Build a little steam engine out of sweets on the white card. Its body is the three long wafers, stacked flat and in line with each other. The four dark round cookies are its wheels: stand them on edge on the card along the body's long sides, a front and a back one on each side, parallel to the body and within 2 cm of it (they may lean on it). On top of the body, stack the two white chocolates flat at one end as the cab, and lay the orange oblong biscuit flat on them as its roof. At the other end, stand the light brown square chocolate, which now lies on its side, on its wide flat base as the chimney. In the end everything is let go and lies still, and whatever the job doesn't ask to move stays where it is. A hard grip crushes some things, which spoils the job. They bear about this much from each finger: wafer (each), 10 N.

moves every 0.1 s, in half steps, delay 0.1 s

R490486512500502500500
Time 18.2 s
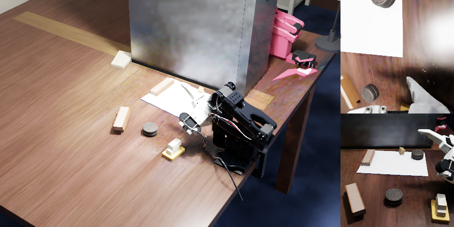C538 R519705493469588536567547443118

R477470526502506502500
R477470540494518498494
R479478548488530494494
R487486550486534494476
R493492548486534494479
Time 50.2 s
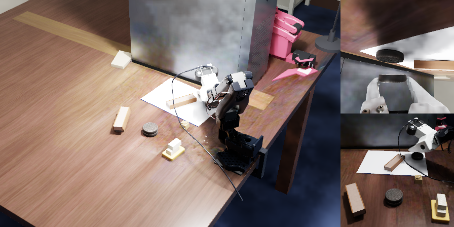C538 R528704528484558580404509474040

R486492508499462454490
R492498502512442428490
R496506496514438422490
R496504496514436422490
R498504496514438420490
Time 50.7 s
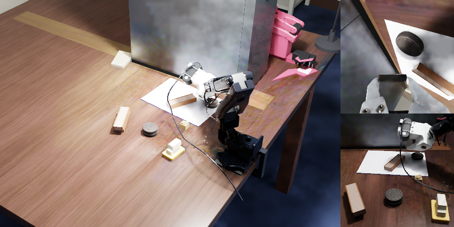C538 R526701530484562577443558442040

R500504496516438422490
R500504496516440422490
R498502498516438422490
R500502498516440422490
R502502498518442422490
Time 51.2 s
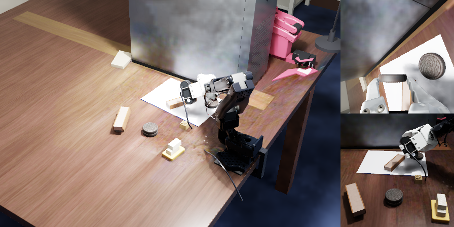C538 R525702530484562577537576447040

R502502498516440420490
R502502498514440420490
R502502498514440420490
R502502498514440420490
R492500506497458446490
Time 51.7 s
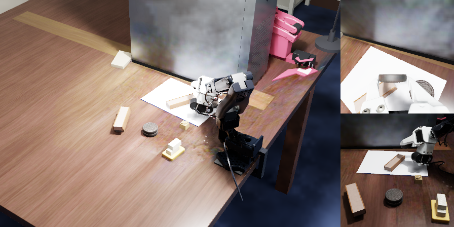C538 R525702529486561578597523499040

R482496512483476470490
R476494515485478476490
R474498513484478478490
R472504511482478480490
R472504511484476480490
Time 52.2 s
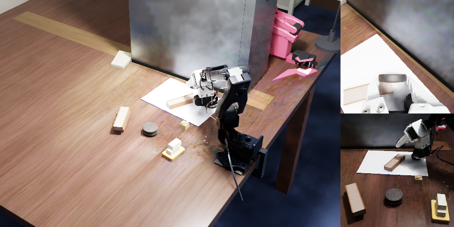C538 R522701533488573568597496522040

R472512509482476478490
R472514509482476480490
R478520508488482486490
R486524504494490492490
R490522500496492494490
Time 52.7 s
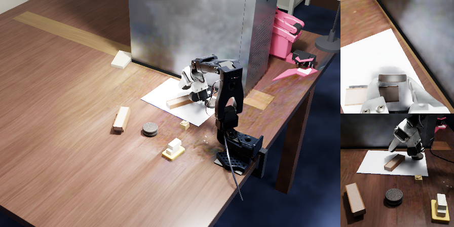C538 R516704536489583555590485541040

R492512502500494498490
R494510500
R496512496498498500490
R498514494
R498516494498498498490
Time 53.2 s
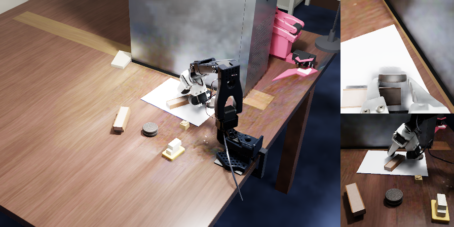C538 R515707536489583554589484543040

R498512494
R498508494498498498514
R496504496498498500510
R496504496498498500507
R498504496
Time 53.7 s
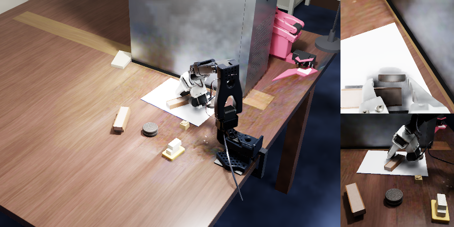C538 R516709536489583554589483543048

R498504496
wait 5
R504492504502502500500
R508484510504504502500
R510480500502508504500
R512480490500510506500
R514476488506516510500
R518478488510520516500
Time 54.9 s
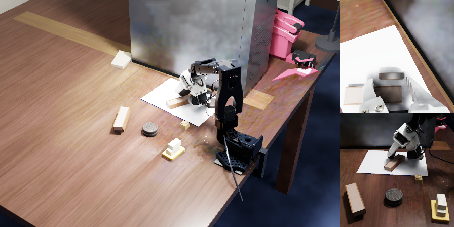C538 R516706535488582555590485541048

R520478490514520518500
R520482490514520518500
R512488496503548538500
R506492500493572560500
R504494502489578566500
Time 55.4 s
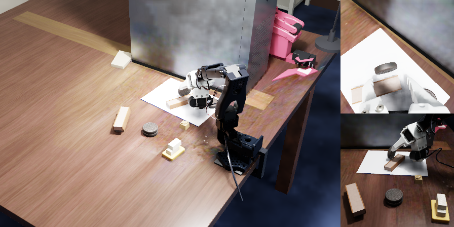C538 R519704532487577562599509510048

R502496502489578566500
R502496504489578566500
R502496502487578566500
R502494502487578566500
R500496502487576566500
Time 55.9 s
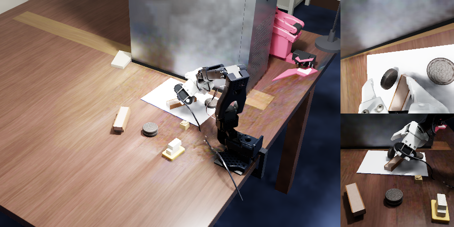C538 R520703532487577562555558440048

R498496502487576564500
R500496502485576564500
R500496500485576564500
R498496500487578564500
R498496502487578566500
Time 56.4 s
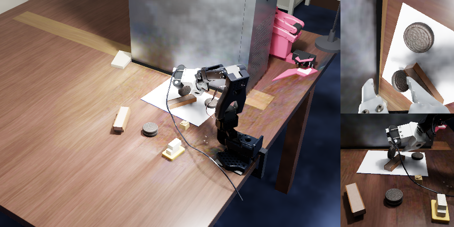C538 R520703532485577562462553424048

R500496502485578564500
R504494500495548542506
R508494494506520518506
R512494490508514514500
R512492490510516516500
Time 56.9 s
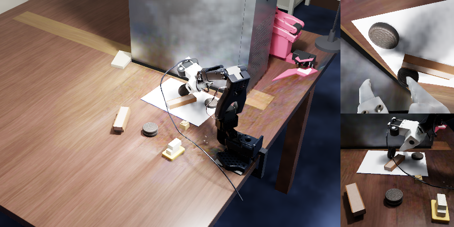C538 R521703531484575564417524450052

R518492488512520520500
R524492485513526526500
R526494483515526526500
R524494485514520522500
R520494490510516516500
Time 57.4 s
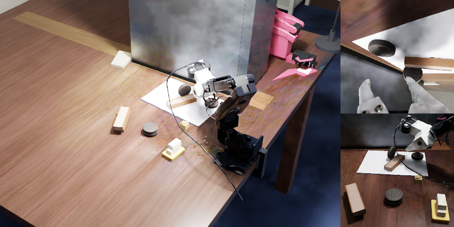C538 R525703526482565574406511467052

R514496494508512512500
R512500494506510510500
R514502494506510508500
R514502494506510508500
R512502494506510508500
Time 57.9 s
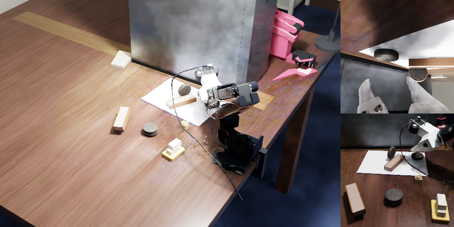C538 R528703524483560578403504476052

R510500496504508506500
R508498500502506504500
R506496502
R504496502
R504496502
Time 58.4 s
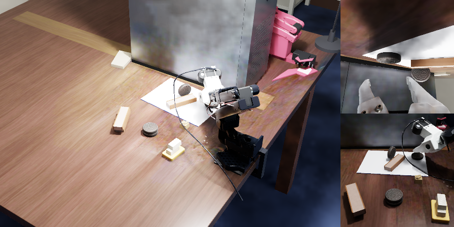C538 R529704523484558580402501479052

hold
hold
hold
hold
hold
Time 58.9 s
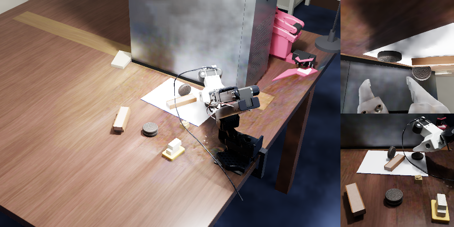C538 R530703523484557580402501480052

hold
R500514504504498500500
R498524508506498500500
R500532504500498498500
R500526504500498498500
R500518508504500500500
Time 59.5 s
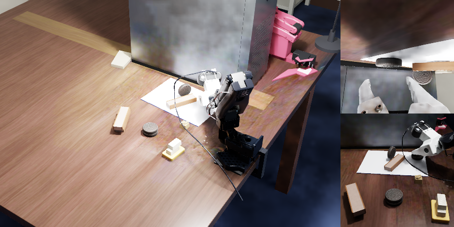C538 R529707524483554583402501480052

R500514508
R500512508502500500500
R500512506
R502510504
R500506504502500500500
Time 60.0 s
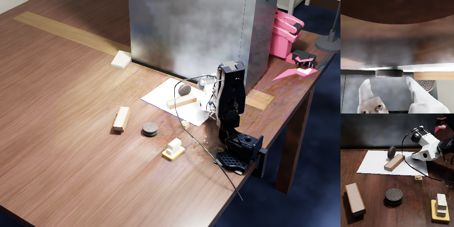C538 R530711525483552584402500480052

R498506506
R500506504502500500477
R500502502502500500477
R500500502502500500484
R498500502502500500490
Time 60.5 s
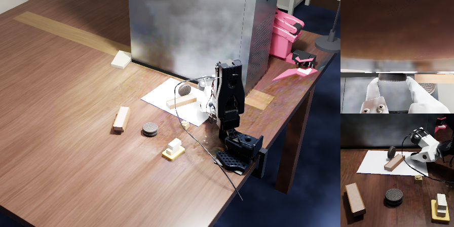C538 R530711526483551584402500480040

R498500502500498500490
R500500502500500500490
hold
hold
hold
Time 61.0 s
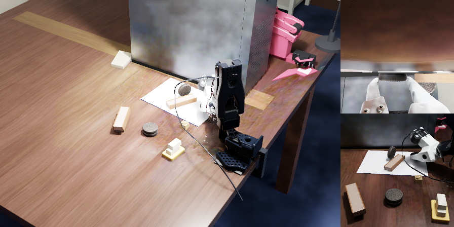C538 R530711526482550585402500480040

hold
R496484496498498496490
R492466494494494494490
R478438506494488490490
R466422515490482486490
R462434515494482488490
R466460511498482492490
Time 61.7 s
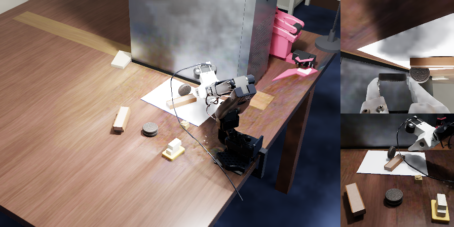C538 R526701527483561577404506474040

R472486503490484490490
R472486503488484490490
R460488503486478486490
R446490505482472482490
R464498501499450458490
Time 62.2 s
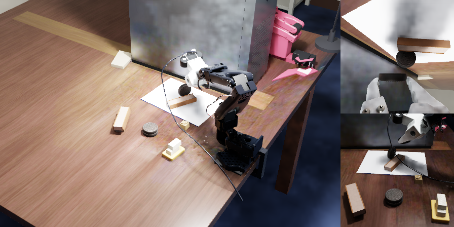C538 R518695529478569569410512458040

R488502500519428436490
R498504496523426433490
R498502496523428433490
R500502496523428433490
R500500498525428433490
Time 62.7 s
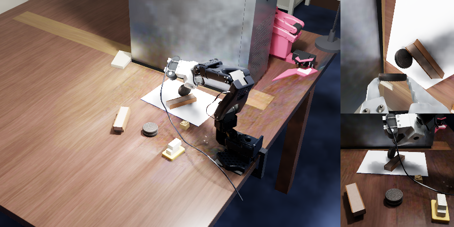C538 R514695530477573565474560424040

R500500498523428433490
R500500500523428433490
R500500500523428435490
R502502498523430435490
R502500500521428432490
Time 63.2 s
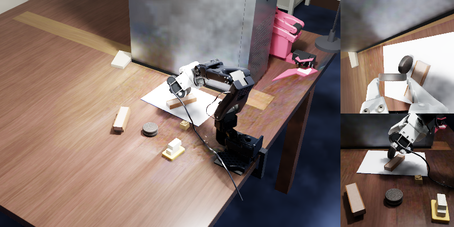C538 R514695529478573565565561454040

R502500500521428432490
R502502498521428432490
R500498500521428432490
R482500502507450456490
R462504501490470478490
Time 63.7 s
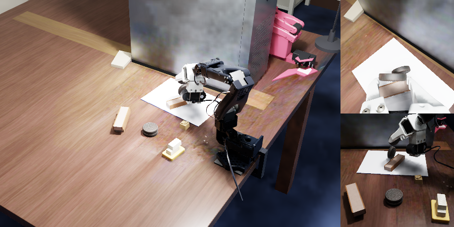C538 R514695530479573565597510520040

R454514497486474484490
R452522495486474484490
R462534493486478484490
R472536495490482488490
R480532496492486490490
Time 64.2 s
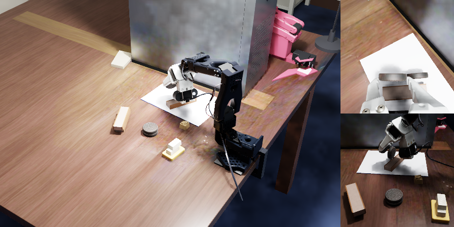C538 R504700530478582553592499539040

R488528496496492494490
R494522494498494496490
R498522492498496496490
R498520494
R500518492496496498490
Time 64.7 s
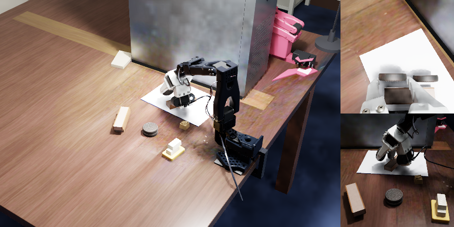C538 R502705530478584550590497543040

R500516492
R498516494
R498520494
R498512496500496498514
R498506496498498498510
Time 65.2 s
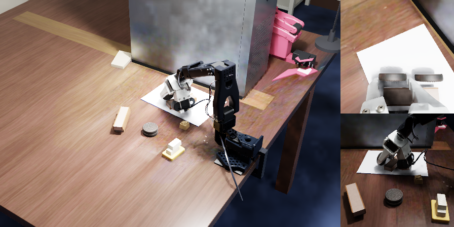C538 R502709530479584550590497544041

R498504496498498498507
R498502496
R498502494
R498504494
hold
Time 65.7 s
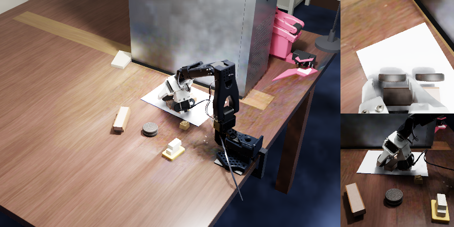C538 R502709529479585549590497544048

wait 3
R504494504502502502500
R508490508502504502500
R504476498
R492458488500500506500
R476454479494510512500
R465456473484518516500
R455468471482520516500
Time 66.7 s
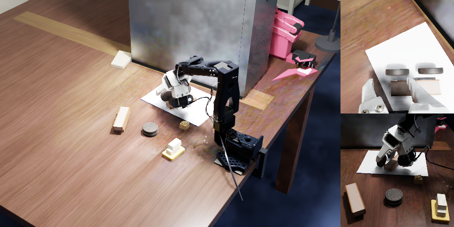C538 R500703526478587545592502540048

R453482471480520514500
R455488469478522510494
R457494469478524508494
R457494469480524508493
R459498467480524506500
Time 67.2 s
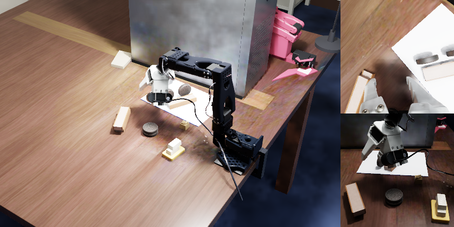C538 R488698518477591534597519517044

R461500463480524504500
R459500461480526504500
R461500461484522502500
R467504463486516500500
R475504469488514498500
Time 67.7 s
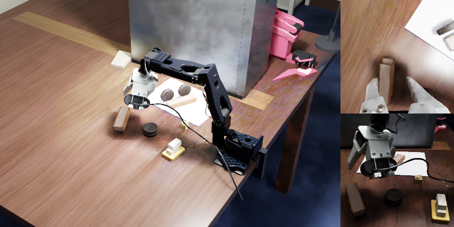C538 R478698508479595523597523492041

R482504480492510500500
R486506486496504500500
R488508486
R490508488
R492506490
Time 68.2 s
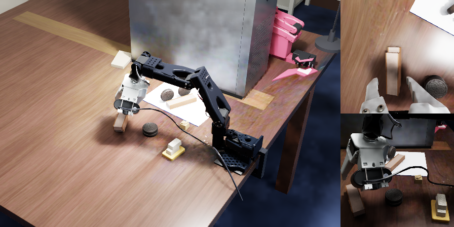C538 R473699503481596519596522486041

R490504490498500500500
R490504490
R494508490
R496506492
hold
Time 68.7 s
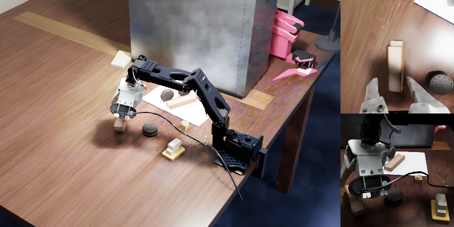C538 R471701501481596518597522486041

hold
hold
hold
R496512508500502498500
R494522512
R498524512
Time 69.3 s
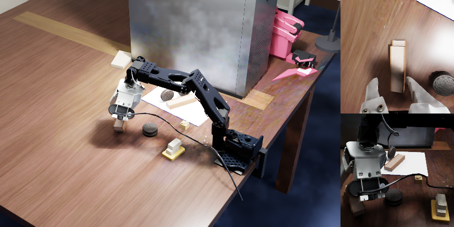C538 R470702501481596518597522486041

R500520508498500496500
R502516506498500494500
R502514506
R504514504498502494500
R502514504
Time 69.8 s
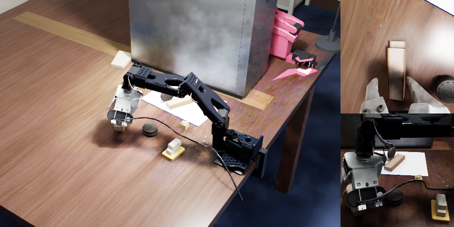C538 R469707501484597517597519486041

R502510506
R504508506
R502508506500502498500
R502504506500502498495
R502502504500500498495
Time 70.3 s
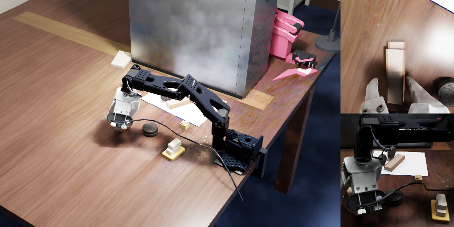C538 R469709501486598516598517486041

R504500504500502498492
R504502504500502498492
R504500502500500498492
R504500504500500500492
R502500504500502500492
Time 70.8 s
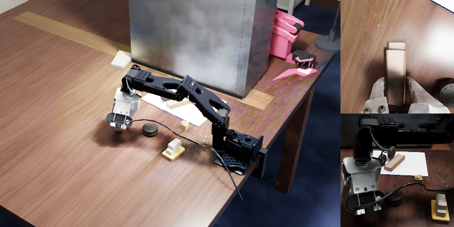C538 R469709502486598516598517485030

R500498502500500500492
R500500500500500500492
R500502500500500500494
R500502500500500498495
R500500502500500500495
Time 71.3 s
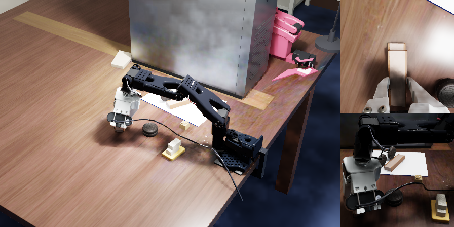C538 R469709502486598516597517485024

R502500500500500500506
hold
hold
hold
hold
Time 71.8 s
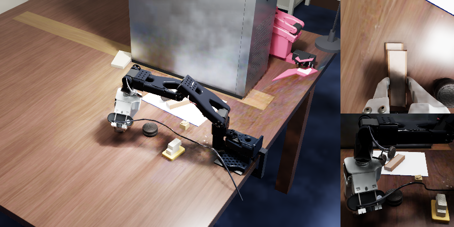C538 R470709502487598516598515485024

R502482502500500502500
R502462504502502506500
R514444514502514510500
R523434525502524512500
R537442535500532508500
R545458539498536504500
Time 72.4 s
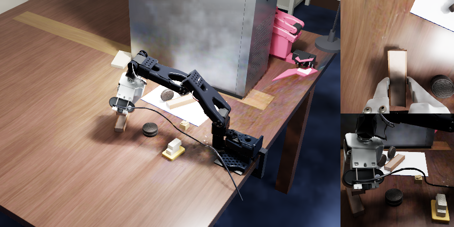C538 R472698506481596520594524475024

R549468541498536504500
R549476539500536504500
R553484535498536502500
R555488531496536500500
R555494529496536498500
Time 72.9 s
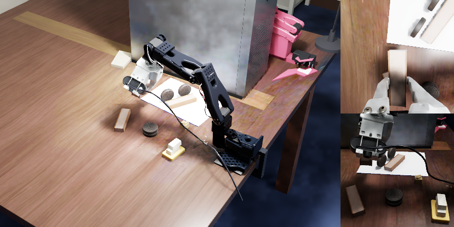C538 R485691516487597522581523446024

R555498527494536498500
R555504523492536496500
R556508519492534494500
R556516519492534496500
R556524519494536498500
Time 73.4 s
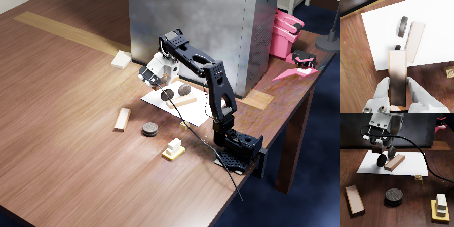C538 R499692523497598519561517423024

R548536513498530498500
R536540505500520500500
R526536503500514500500
R516522500500510500500
R508520498
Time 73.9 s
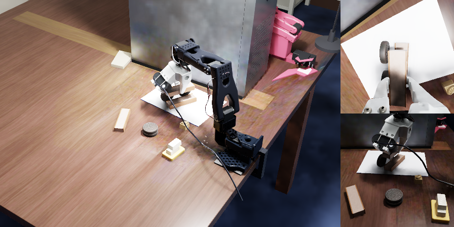C538 R509701525502598518545515412024

R504520500500502500500
R504522498
R504520498498502498500
R506518498
R504512498
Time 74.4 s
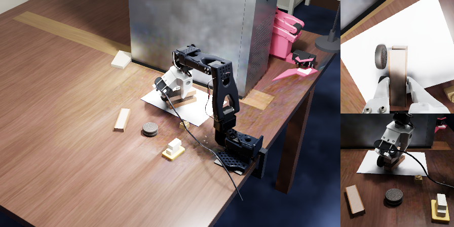C538 R510705525502598519544516412024

R502512496
R498514496498500498500
R498516496
R500512498
R500508496498500500514
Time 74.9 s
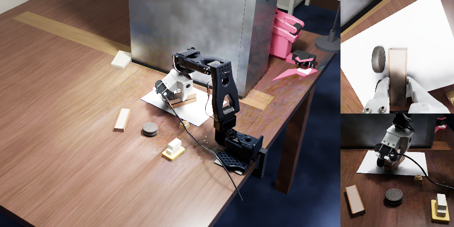C538 R510708525502598518544515412024

R500504498500500500510
R500504496500500500507
hold
hold
hold
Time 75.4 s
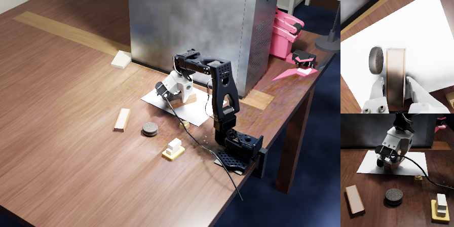C538 R510709525503598518544515411033

hold
hold
hold
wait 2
R500496498
R500492494500498500500
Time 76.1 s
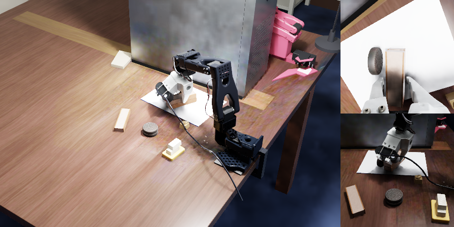C538 R511709525503598517544514411033

R494474494500494500500
R488458498502492502500
R470458493502482502500
R454464487502470502500
R450478483502464500500
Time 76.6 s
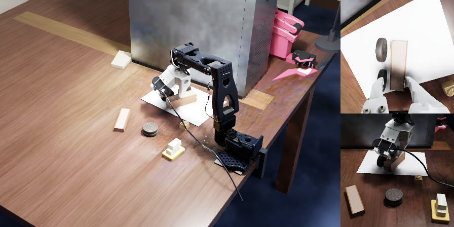C538 R507702523500598519550516415033

R450488483502466500500
R450494481500466498505
R452496479502464498505
R452500477502464498505
R455500475502466498500
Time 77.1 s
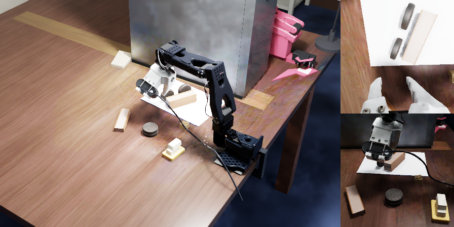C538 R493699519493598521574519435036

R455502473504464500500
R455502473504464500500
R453502471504464502500
R453504469504466502500
R457508467504468500500
